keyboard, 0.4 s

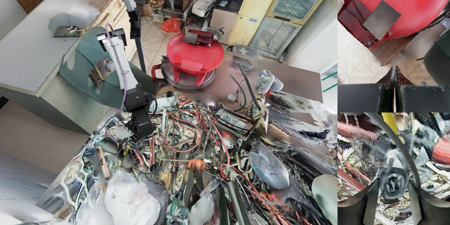R -140 729 253, -27 90 -33, -77 0 64, 47. L 24 564 974, 43 59 -68, -89 16 -43, 0. Camera 810, 0 89 45, 100 0 0

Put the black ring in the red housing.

R> r6 k1 l1 x46
